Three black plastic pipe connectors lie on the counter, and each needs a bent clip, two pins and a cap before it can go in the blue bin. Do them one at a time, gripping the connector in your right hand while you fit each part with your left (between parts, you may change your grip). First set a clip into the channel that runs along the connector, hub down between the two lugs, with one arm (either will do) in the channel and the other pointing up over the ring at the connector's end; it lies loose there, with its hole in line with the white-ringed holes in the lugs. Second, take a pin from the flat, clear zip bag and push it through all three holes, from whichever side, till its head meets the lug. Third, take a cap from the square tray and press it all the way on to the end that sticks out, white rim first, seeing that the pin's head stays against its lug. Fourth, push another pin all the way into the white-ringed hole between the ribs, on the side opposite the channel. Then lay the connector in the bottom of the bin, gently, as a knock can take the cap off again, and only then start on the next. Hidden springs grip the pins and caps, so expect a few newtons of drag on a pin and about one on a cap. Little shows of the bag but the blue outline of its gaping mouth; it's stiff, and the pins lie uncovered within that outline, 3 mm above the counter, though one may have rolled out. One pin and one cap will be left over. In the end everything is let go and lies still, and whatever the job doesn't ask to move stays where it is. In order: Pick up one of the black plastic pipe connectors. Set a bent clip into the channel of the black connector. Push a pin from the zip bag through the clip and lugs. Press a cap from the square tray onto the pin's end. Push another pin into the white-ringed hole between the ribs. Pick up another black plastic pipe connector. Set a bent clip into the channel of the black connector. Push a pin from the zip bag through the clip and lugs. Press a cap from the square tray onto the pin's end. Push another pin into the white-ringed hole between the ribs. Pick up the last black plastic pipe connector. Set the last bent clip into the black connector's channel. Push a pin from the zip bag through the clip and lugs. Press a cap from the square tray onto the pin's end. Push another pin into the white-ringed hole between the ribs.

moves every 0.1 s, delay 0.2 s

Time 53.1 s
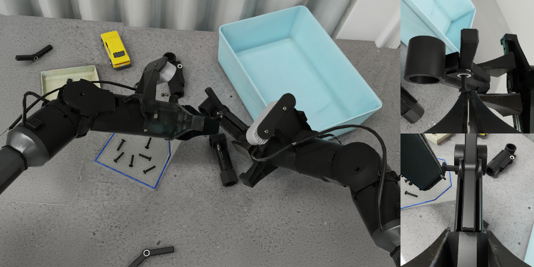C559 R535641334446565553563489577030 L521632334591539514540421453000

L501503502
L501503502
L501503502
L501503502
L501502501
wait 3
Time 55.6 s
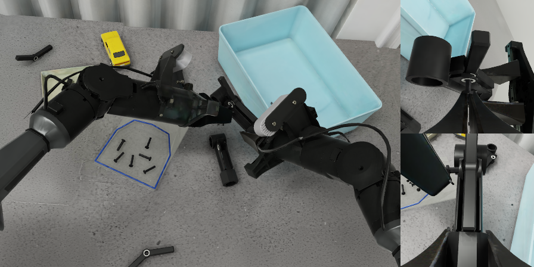C559 R539640338451563560570487570030 L527632340591539511539421454000

R485505486497491499490 L500500500500500500500
R484506486497490499490 L500500500
R484506485497490499490
R484505486497490499490
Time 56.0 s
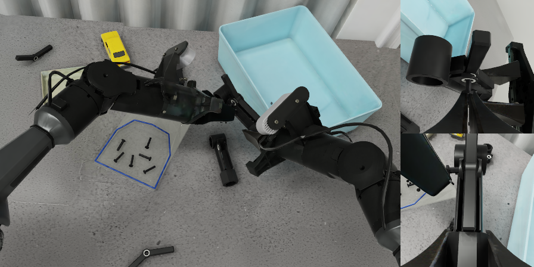C559 R540640339452563561571487569030 L528632341591539510539420454000

R484506486497491500490
R484505486497491500490 L500498503
R484506486497491500490 L499496504
R484506486497491500490 L499494506
R484506486497491500490 L499492507
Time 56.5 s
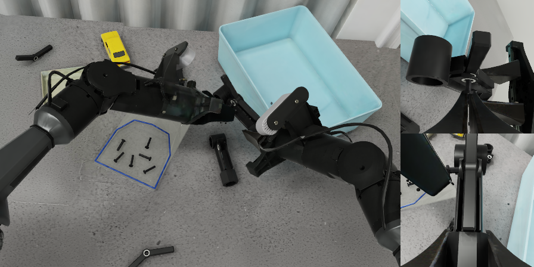C559 R540640339452563561570486570030 L528632341591540509539420454000

R484506486497491499490 L499491509
R485506485497491499490 L500490511
R484507485496491499490 L502490512502497499500
R484507485496490499490 L503490513502497498500
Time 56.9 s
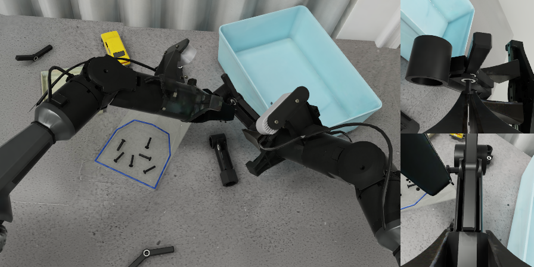C559 R540640339452562561571487569030 L528631341591541507539420454000

R483507484496490499490 L503490513502496498500
R483508483496489498490 L503491513502496498500
R482508482496488498490 L502492512502495498500
R481509482496488498490 L501492511502495498500
